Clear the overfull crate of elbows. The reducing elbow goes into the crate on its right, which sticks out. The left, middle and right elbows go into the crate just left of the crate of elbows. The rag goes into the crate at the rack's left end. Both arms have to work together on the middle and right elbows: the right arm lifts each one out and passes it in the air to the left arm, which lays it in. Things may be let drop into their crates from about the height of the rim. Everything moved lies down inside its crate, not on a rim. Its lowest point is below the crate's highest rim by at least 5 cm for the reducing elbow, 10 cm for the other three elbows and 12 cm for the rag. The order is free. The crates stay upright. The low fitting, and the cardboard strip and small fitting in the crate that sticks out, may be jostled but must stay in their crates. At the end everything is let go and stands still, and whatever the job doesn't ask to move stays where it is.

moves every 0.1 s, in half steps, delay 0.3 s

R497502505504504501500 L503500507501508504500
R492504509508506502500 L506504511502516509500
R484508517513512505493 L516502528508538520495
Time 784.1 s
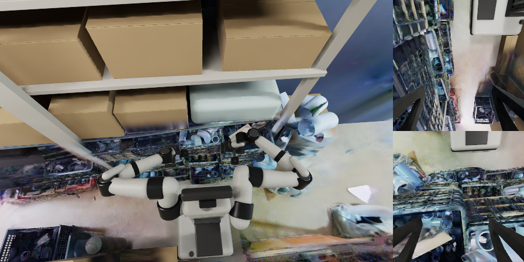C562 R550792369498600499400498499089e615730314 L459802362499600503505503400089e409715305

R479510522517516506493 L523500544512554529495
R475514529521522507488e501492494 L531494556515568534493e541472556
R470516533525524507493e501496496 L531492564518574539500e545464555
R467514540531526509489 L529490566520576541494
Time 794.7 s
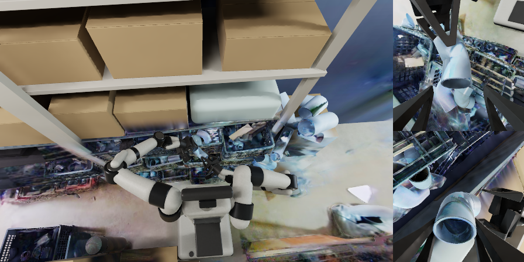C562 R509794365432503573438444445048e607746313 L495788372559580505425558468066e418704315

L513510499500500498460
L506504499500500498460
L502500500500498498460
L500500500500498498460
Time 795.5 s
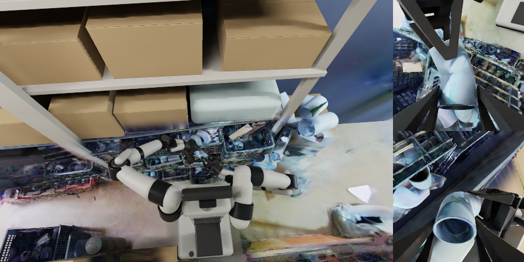C562 R509794365432504573438444445048e607746313 L500793372560580504425558469048e419708319

hold
hold
R502500498500500500533
R505500495500500500533
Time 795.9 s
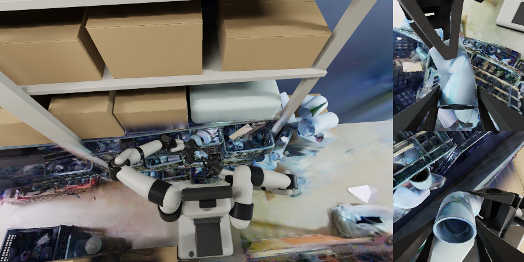C562 R509794365432504573438444445048e607746313 L500793372561579504426559468048e419708319

R506500493500500500530
R506500491498498500510e498484510
R504500493e495482515 L487498503503500503490
L474498509505500505490
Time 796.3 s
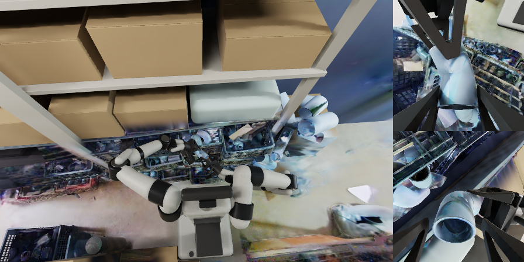C562 R509794366433503574438444445079e607746313 L500793372561579505426559468048e419708318

R498494502 L441492518512498509490
L416488527518496512490
R498502502497500495500 L385484530532490521490
R494504507494502490500e491476521 L369484527543488528490
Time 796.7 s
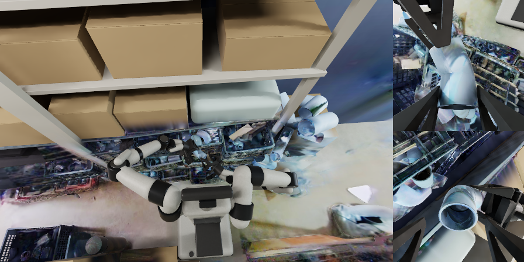C562 R510794365432504574437444446079e607743315 L496793373559580508425558470047e417706315

R490506518487504483500e492462527 L372486513552484532490
R489502532484504478500 L383484510556484535490
R485502542478506471496 L393484502556486535490
R486508538471508465500 L392482505558486535490
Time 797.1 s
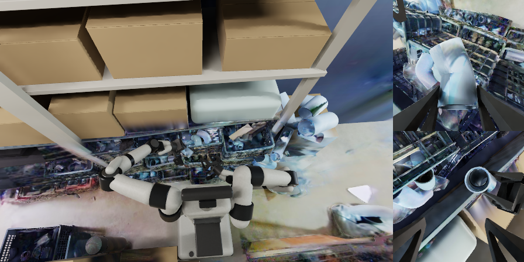C562 R510796365434513574433445450079e606740317 L471792378542584536416551479047e414701302

R487508542472510461494 L388486507556484533490
R486506544472508461500 L386490508556484533490
R483506541472508461500 L384494518552486534490
R479504539471508463500 L378508517546488532490
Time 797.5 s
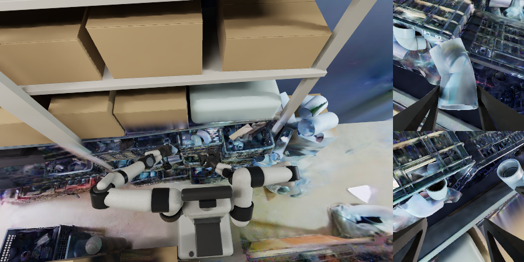C562 R507798373445541573419453465074e605732321 L448790379517569570407535487047e412698289

R480504537471508463495e460474553 L379512529539490529490
R480504537471506463495e452476559 L394518535532492523490
R481506541472506461494 L415518543528496520490
R481504541471506463500 L423514555528498520490
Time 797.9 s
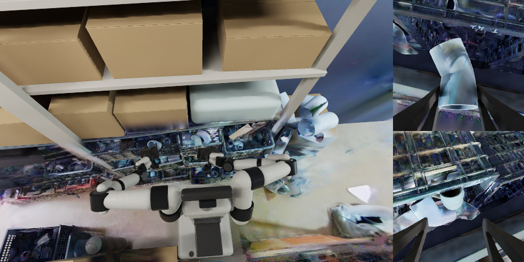C562 R504800383468572562405473482069e598726331 L421790384494539592402516487047e411704290

R482506529474504468500 L443520563517502516490
R482504525479504473500 L462528570508504512490
R486506515486502481500 L479532569488504508490
R489504512490500488500 L481542561471502504490
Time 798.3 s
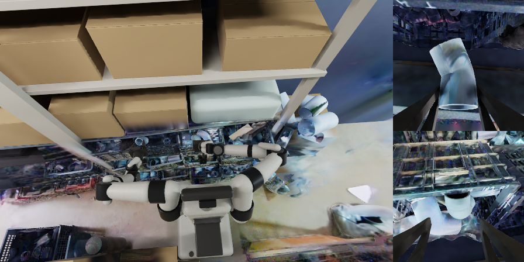C562 R502801390488586549401492490065e590725340 L406792392489524597401506487047e410711299

R495502503493500492500 L486530544473502502490
L487500542485502503490
L499494524494502501490e500498502
L499494514e497502497
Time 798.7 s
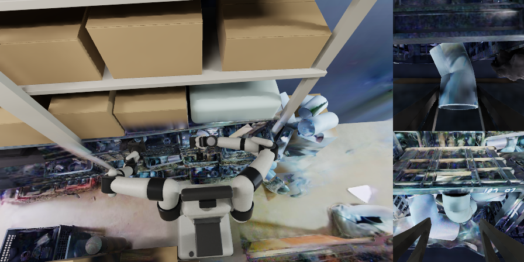C562 R500802393497591542400500493065e583725345 L402802402490538592401500489047e411716306

L497492505
L497504495
hold
hold
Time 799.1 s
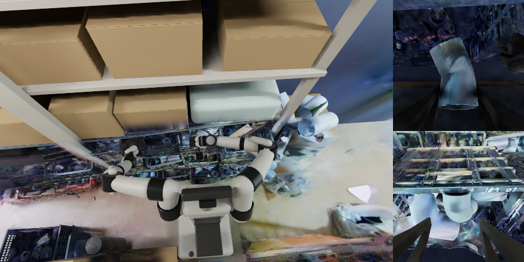C562 R500802393498591542400501492065e583725345 L401799406491539592400500490047e411716307

hold
hold
hold
hold
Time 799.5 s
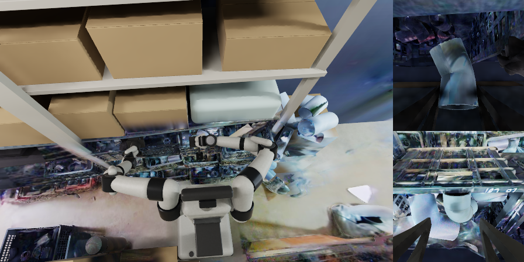C562 R500802393498591542400501492065e583725345 L402799406491539592400500490047e411716307

hold
R501510504 L498498498500500500521
R500516508502498500500 L499498496500500500521
R499532516 L500498492500500500519
R495546522502496502500 L502496492
R496552520 L501492484
R495548515 L499486475
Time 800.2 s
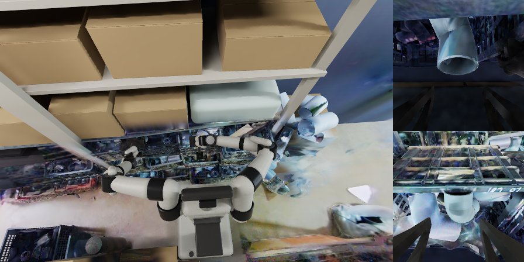C562 R501805396498590543400502492065e581727346 L402800405492540591400501491066e411715306

R494536511 L497470448
R494530507 L497456428502498502500
R495516503500498502460 L473466425493496513509
R498506500500498502460 L450480438487496522509
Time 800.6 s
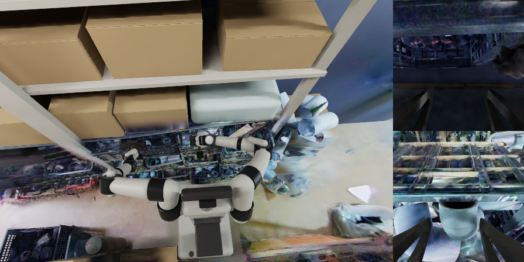C562 R500813399497590543400501491065e579731347 L404798396493542591400501492066e410711300

R504504499500500500460 L433500459480498528516
R502504498500500500460 L426516472475500531512
R502504498500500500460 L439514487482500527510
R502504498 L460506497488500518505
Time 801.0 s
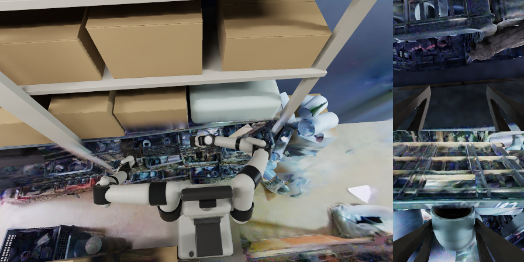C562 R499814399496590542400500490052e578733347 L397797384487549586401488491079e410705293

L487504503494500507500
R504504501 L492496507
R502504500 L495496505
R502502500 L497496505
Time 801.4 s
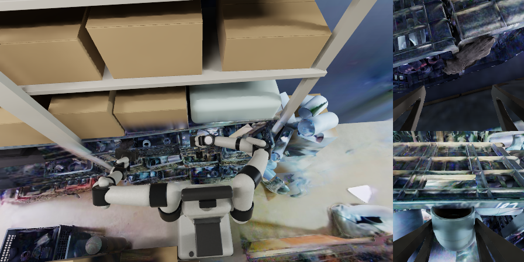C562 R499814399496590543400500490052e578733347 L389800382480556581403475494088e410704292

L497496505
L497496505
L497496503
L498498502
hold
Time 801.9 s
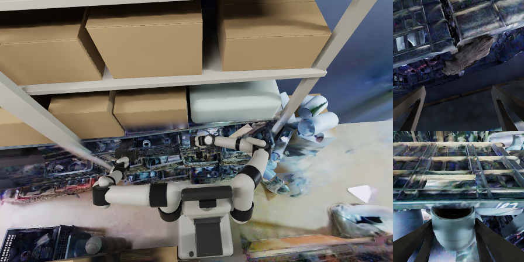C562 R499814399496590543400500490052e578733347 L388800382480556581403475493088e410704292

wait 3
R497490495502500498490 L497504505
R490480490504500499490 L496510511
R481458482506500499490 L494522527
R473442472506500501490 L496532538
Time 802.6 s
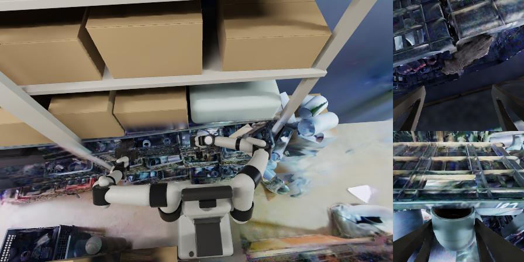C562 R499814399496590543400500490051e579732347 L387799383479555581404473493088e410705294

R501434459500500502490 L499536545
R537434461494502501490 L499538543
R586440473492504498490 L499536541
R603446477490504498490 L502536539
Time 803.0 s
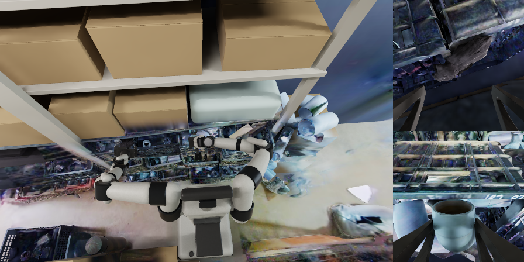C562 R496806393495589545401500489051e582728345 L385803389477555581404472492088e411708299

R618464493494502499490 L504530528
R630480514498502500490 L504522517
R640494524e558470431 L505514507501502496460
R640498526500504500490e549478435 L505508503500502498460
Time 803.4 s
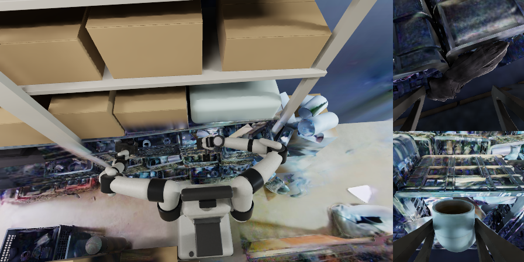C562 R515797387497592538400500491051e594717336 L383808397478554581404472492088e411714306

R640504524498504500490 L507506497500502498460
R637510517 L506504499500502498460
R638502526 L504506499498502498460
R633498527500502500490 L505508497498500498473
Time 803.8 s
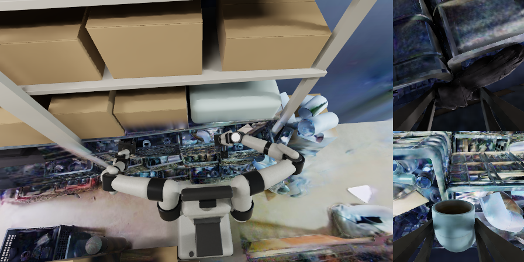C562 R547798392497593536400500492051e604710322 L383809398478553582404473492037e411716308

R634502523 L505508497498500498484
R632506522498502500490 L505506497498500498485
R622516520 L503506497498500500485
R612524522498500500490 L501506496
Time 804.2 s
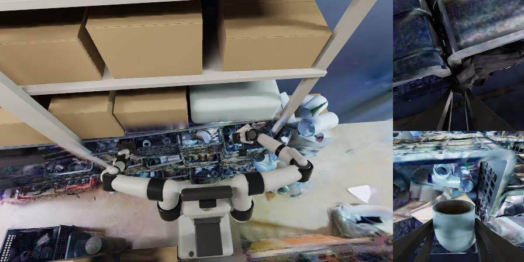C562 R571799396498593536400500493051e607708316 L383809399479553582404473493016e411716308

R586546517e508538512 L501506496
R566560516e506548518 L503504497
R530558504 L503506497
R516544501 L500504498
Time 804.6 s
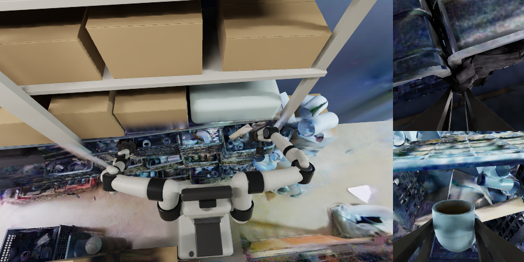C562 R598805401500594535400502494051e609712316 L383809399479553582404473493016e411716308

R497512512 L503504497
R490492518505500503490 L503506497
R490488516 L500504498
R491490514 L502504498
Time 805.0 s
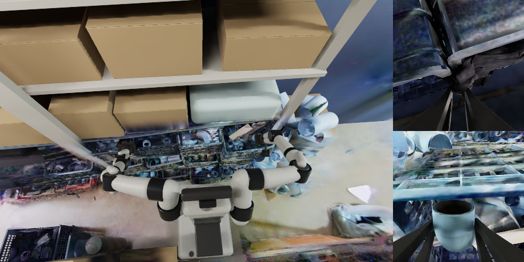C562 R603814399499595532400501494051e609717318 L383809399479553582404473493016e411716308

R491490514 L503506497
R491490514 L503504497
R491492512 L503504497
R494494507 L502504498
R497498503
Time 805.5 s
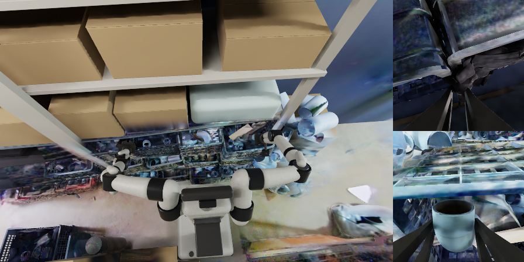C562 R602814400499594533400501494051e609717318 L383809399479553582404473493015e411716308

L502504498
L503504497
R500496500500500500518 L497494495501502504490
R500494498500500500518 L493482494504504511490
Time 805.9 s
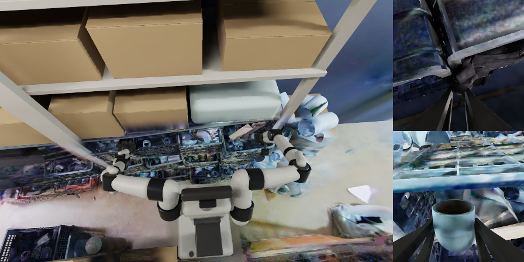C562 R602813401499594534400501494051e609717318 L383809399479553582404473493015e411716308

R501492496500500500517 L474470505509510524490
R499494494 L454462513511512535490
R502484490 L423470533510512539490
R503476486 L414486547506514538490
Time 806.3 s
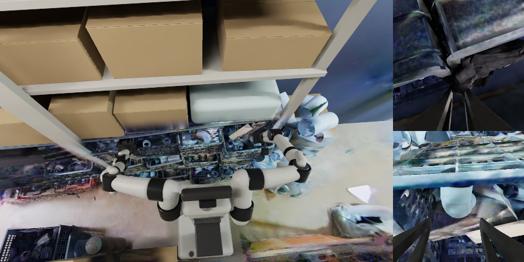C562 R601812402498594534400500494067e609716318 L383809398479552583406467497015e412717308

R501452476 L423496553504512528490
R502436464 L438506548502510519490
R474440470503496497500 L455496539504506511490
R447456478507494495500 L472500527503506507490
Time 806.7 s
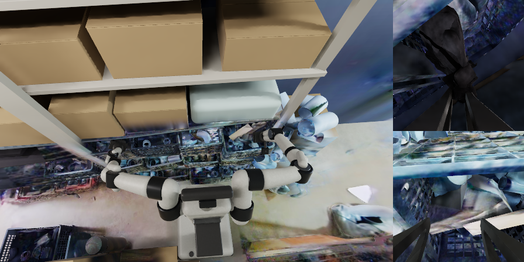C562 R600804399497594535400499493067e610711314 L363804406472541587419442501015e414725315

R405486484509490496500 L491496512503504503540
R386502490513488495500 L502500500502502500540
R377508492513486497500 L509494498502502500540
R375510493513486497500 L497484495502500502526
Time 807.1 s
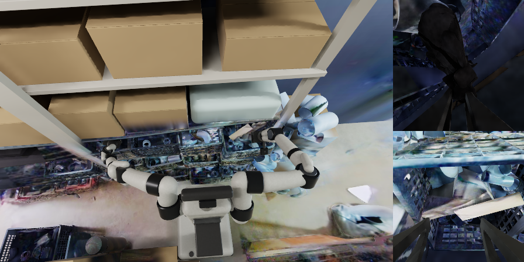C562 R590796397498592540401503490067e610706310 L357804410473539588421438503021e417733320

R374508497513486495500 L500484482504500501512
R370512495513486497500 L501474476510498500505
R370510495515486497500e493550541 L511472439516498501500
R373512493515486495500e490558547 L518470408520498502500
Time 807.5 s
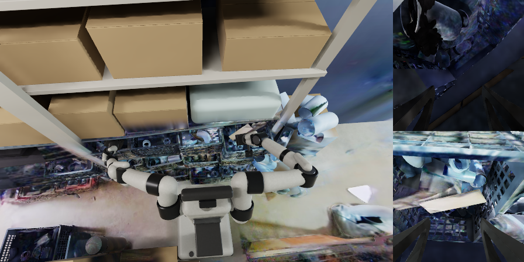C562 R562798396497587550402507481067e609710314 L360806407475540588421439505066e415731317

R372518489511484496500 L527462395512490484500
R369516492513484497500 L532450400505484466500
R378510494513486497500 L536436436496480450500
R390510491511488498500 L532442458486478442500
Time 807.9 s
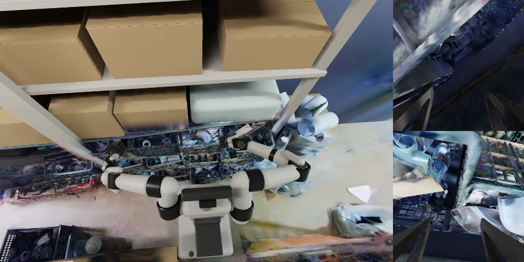C562 R540799396495582557404513474067e606718321 L366805391475535590418443500066e411722307

R426508494507492497500 L536444473484480439500
R452508496504494499500 L538448477484480439500
R482508498 L525454487491486457500
R499510496 L515460497498492473500
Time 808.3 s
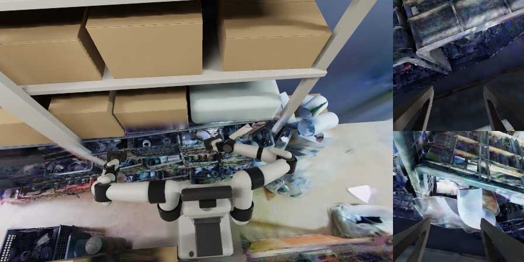C562 R518800395491577563407516467067e601727330 L375798379479553582403478490066e410707294

R503508497 L507480497499496487500
R504506499 L503486503
R505506497 L501486506
R504506499 L501488506
